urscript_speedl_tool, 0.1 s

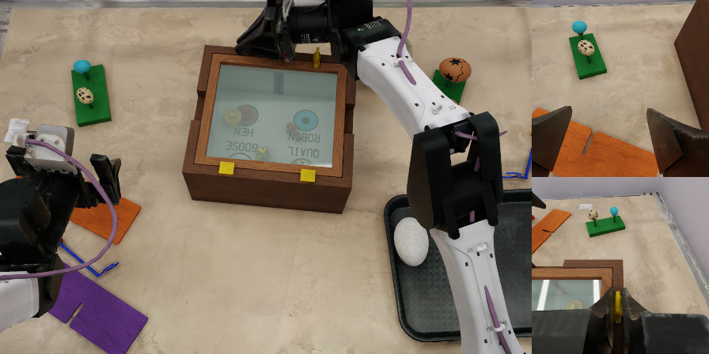R -40 712 551, -98 19 10, 10 0 100, 8. L -291 760 361, 11 26 96, 99 0 -11, 90. Camera 855, 0 92 40, 100 0 0

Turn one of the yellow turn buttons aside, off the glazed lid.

speedl(in_tool([0.005, 0.004, -0.005, -0.04, 0.03, -0.04]), a=5) # right
rq_move(193) # right
speedl(in_tool([0.000, 0.000, 0.000, 0.00, 0.00, 0.00]), a=5) # left
rq_move(0) # left
